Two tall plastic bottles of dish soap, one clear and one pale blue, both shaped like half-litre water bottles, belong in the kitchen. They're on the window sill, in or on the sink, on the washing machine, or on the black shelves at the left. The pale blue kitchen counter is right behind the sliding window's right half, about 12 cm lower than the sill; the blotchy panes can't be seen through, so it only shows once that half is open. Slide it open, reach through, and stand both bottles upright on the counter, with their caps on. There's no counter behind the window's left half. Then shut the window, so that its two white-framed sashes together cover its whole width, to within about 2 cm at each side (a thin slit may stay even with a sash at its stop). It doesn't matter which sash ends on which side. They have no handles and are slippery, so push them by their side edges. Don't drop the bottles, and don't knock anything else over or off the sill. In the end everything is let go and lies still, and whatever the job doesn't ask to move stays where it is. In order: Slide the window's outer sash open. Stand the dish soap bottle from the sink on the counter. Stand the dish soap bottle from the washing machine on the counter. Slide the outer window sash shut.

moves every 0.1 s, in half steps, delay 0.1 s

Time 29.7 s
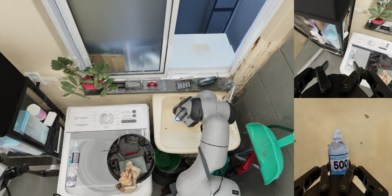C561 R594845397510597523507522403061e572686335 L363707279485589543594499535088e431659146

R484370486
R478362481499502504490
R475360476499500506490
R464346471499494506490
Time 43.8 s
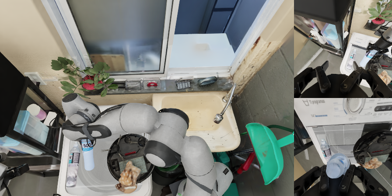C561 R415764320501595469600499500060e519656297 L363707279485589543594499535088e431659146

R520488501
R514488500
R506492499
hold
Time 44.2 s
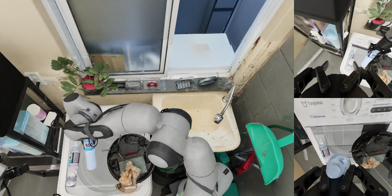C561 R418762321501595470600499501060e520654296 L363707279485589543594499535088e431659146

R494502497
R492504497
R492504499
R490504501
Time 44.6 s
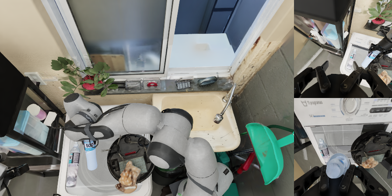C561 R418762320501595470600499501060e521653296 L363707279485589543594499535088e431659146

R492504503
R492504501
R494504501
R494504501
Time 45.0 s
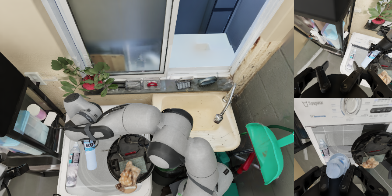C561 R418762320501596470600500501060e521653296 L363707279485589543594499535088e431659146

R494504501
R496502501
R496500501
R496498501
R496498501
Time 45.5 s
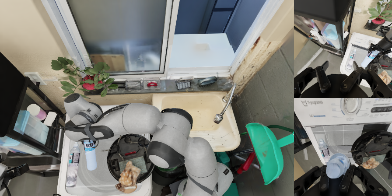C561 R418763320501595470600500501060e521654296 L363707279485589543594499535088e431659146

R496498501
hold
hold
hold
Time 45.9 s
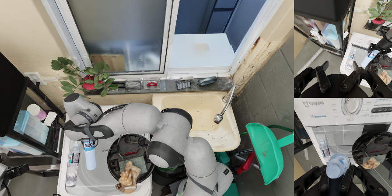C561 R417762321500595470600500501060e521654296 L363707279485589543594499535088e431659146

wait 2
R507484507500502500490
R512470516
R523440536499506504490
R535412551501510506490
R569388570501514508490
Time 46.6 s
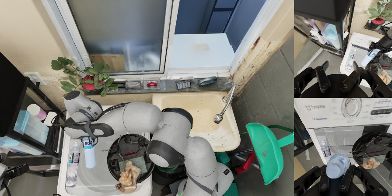C561 R418756327496595470600503497060e524652296 L363707279485589543594499535088e431659146

R598376580503516508490
R632388581503518510490
R661406575505518509490
R679426567505518509490
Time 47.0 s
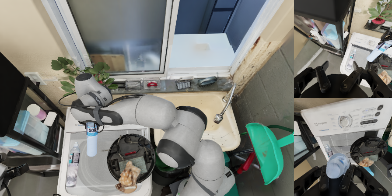C561 R429741340488595471599509490060e533645293 L363707279485589543594499535088e431659146

R687438562505520509490
R688444560505520509490
R685446562505520509490
R681450565509516505490
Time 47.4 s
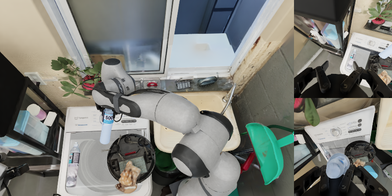C561 R457731355480595474597515481060e545638284 L363707279485589543594499535088e431659146

R676452571514512502490
R669458576521506497490
R665462579525502493490
R666468585528498488490
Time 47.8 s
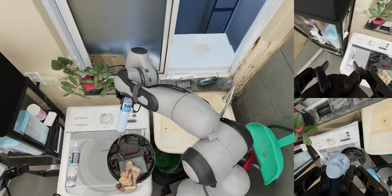C561 R481725369480596484596517479060e552635278 L363707279485589543594499535088e431659146

R665474591530498486490
R664476597532498486490
R661478603534498487490
R661478605534496487490
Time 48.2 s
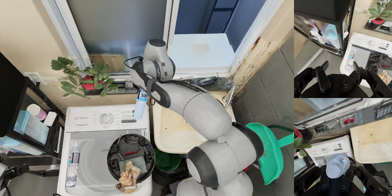C561 R501722383485599495597514483060e555634277 L363707279485589543594499535088e431659146

R659476605534496487490
R659476605534496487490
R657474606534496487490
R657472608532496486490
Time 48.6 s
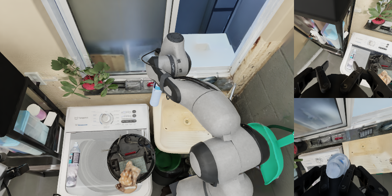C561 R527719402491599513599511487060e558634278 L363707279485589543594499535088e431659146

R656472612532496484490
R654472616532494484490
R653474622532494484490
R650476628532494484490
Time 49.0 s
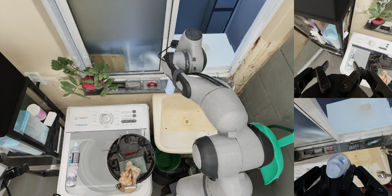C561 R546716415496597526599507490060e560634280 L363707279485589543594499535088e431659146

R651476632532494484490
R637478646532494484490
R628480659530496484490
R599484675522496489490
